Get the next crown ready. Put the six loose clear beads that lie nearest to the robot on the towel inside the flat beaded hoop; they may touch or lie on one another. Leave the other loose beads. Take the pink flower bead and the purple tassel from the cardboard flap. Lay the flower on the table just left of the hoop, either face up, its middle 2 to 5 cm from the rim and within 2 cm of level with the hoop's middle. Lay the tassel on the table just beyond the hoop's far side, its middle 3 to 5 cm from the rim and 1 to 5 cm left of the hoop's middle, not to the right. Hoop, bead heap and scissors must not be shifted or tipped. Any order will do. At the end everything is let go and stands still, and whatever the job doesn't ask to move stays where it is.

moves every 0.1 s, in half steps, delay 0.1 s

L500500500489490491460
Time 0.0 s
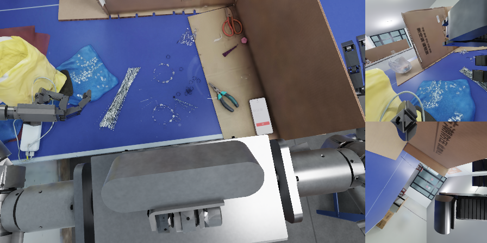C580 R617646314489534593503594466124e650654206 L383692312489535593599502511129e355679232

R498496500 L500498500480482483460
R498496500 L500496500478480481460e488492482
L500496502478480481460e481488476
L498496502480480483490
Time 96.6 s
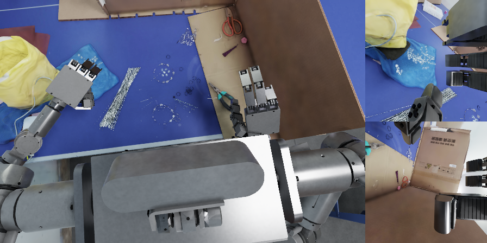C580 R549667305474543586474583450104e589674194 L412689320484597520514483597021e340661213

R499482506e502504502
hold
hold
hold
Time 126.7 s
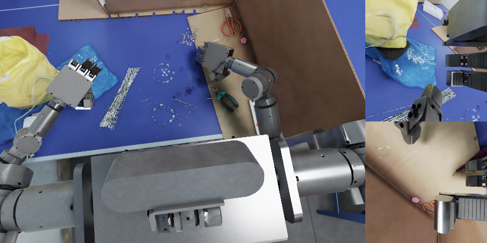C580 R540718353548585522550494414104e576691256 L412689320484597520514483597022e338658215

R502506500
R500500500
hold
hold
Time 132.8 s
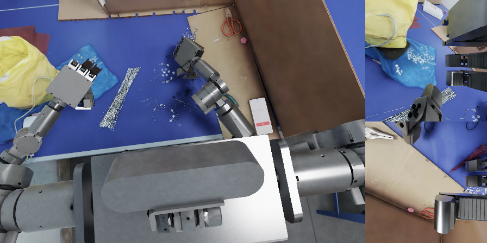C580 R515719354553585507523494403104e561685255 L412689320484597520514483597022e338658215

R506498501500494500500e526512515
R510500501500490498500
R508500501500492500500
R506498501500492500500
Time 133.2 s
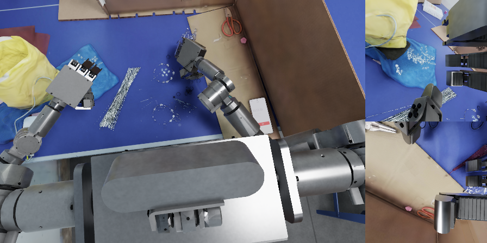C580 R516719354552585510529493404104e566687258 L412689320484597520514483597022e338658215

R506498501500492500500
R506500499
R506500499500496500500
R506498501502494500500e523508511
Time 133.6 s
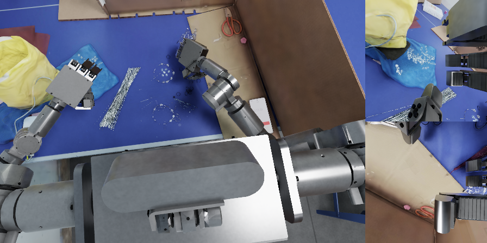C580 R518718354552585512533493406104e570689259 L412689320484597520514483597022e338658215

R504498500502494500500
R504500500500494500500
R504500502
R504498502500496500500
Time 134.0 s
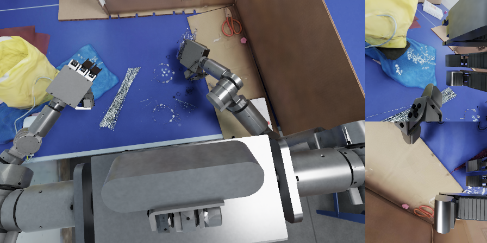C580 R519718354551585514537494407104e574690261 L412689320484597520514483597022e338658215

R504498500500494500500
R506500499
R506500501500496500500
R504500500500494500500
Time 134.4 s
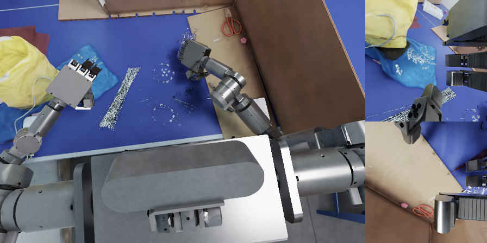C580 R520718354550585516540494409104e576690263 L412689320484597520514483597022e338658215

R504498500500494500500
hold
hold
hold
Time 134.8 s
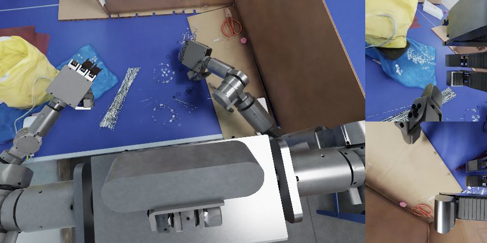C580 R520718354550585517543493410104e579691264 L412689320484597520514483597022e338658215

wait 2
R500500502
R500502504502498500500
R500502504
R498502504
R498502504
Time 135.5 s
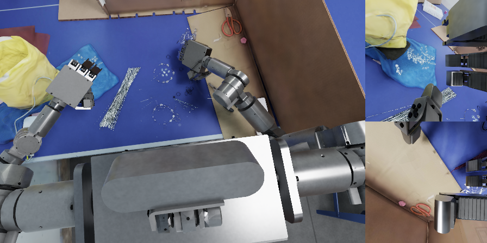C580 R520718354550585519544494410104e579691264 L412689320484597520514483597022e338658215

hold
R500504502
R500504502
hold
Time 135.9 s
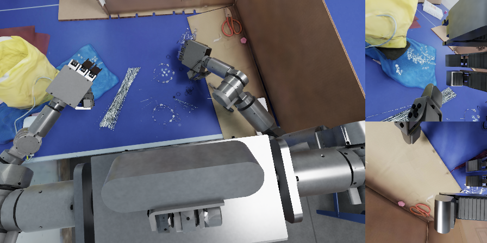C580 R520719355550585519544494410104e579691264 L412689320484597520514483597022e338658215

R500502502
R498504502
hold
R500504500
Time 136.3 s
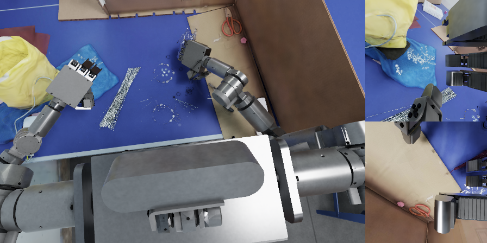C580 R520719355550585519544494410104e579691265 L412689320484597520514483597022e338658215

R500506502
R500504502
R500504500
R500506500
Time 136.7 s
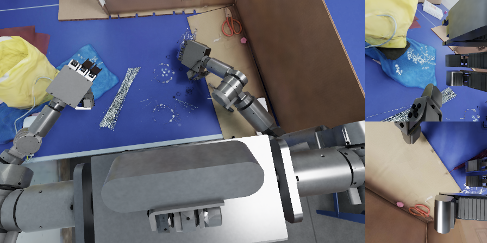C580 R519720355549585519544495410104e579691265 L412689320484597520514483597022e338658215

hold
R500502502
R500504502
R500500500
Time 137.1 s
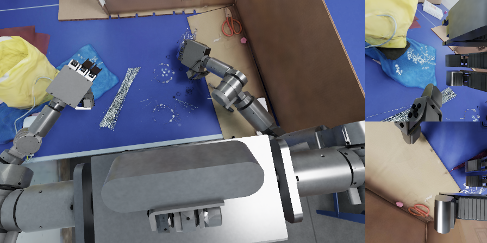C580 R519720356549585520544495410104e579691265 L412689320484597520514483597022e338658215

R500500500
hold
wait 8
R500502500
R496502503
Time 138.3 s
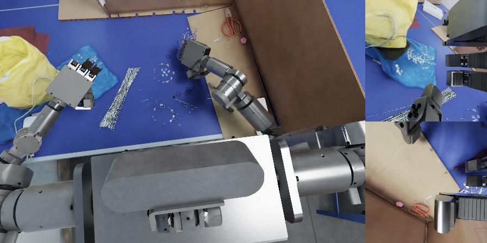C580 R519720356549585520544495410104e579691265 L412689320484597520514483597022e338658215

R491502507
R484502512500502500500
R480502514500504500500
R476500513500504500500
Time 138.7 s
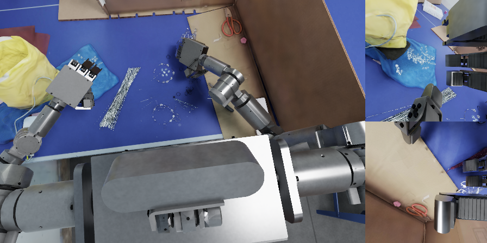C580 R517720358550585519543495410102e577689266 L412689320484597520514483597022e338658215

R476500513500504500500
R476498513
R476498513500504500500
R475500511500506500500
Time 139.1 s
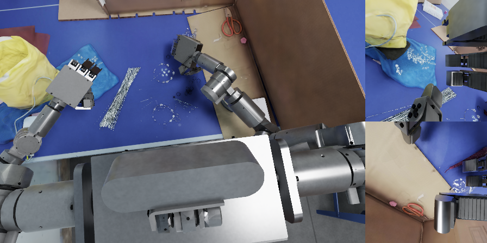C580 R512720361550584518540495409102e571687268 L412689320484597520514483597022e338658215

R475500509500506500500
R475498509500506500500
R475498509500506500500
R475500509500506500500
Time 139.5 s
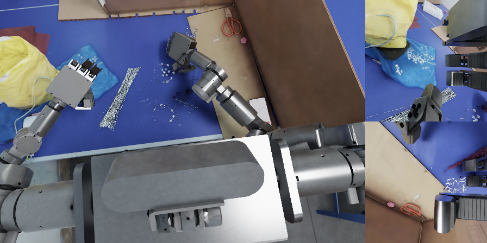C580 R506720363551584516536495407102e565683268 L412689320484597520514483597022e338658215

R483500506
R484498502
R482500502
R481500504500502500500
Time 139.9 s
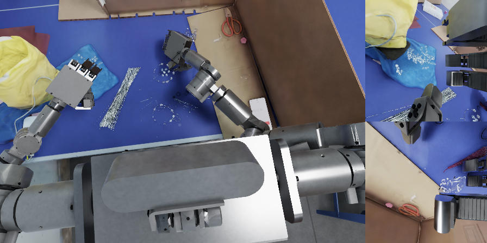C580 R502720365552584515534495406102e560681269 L412689320484597520514483597022e338658215

R481500504
R490498501
R492498501
R488500501
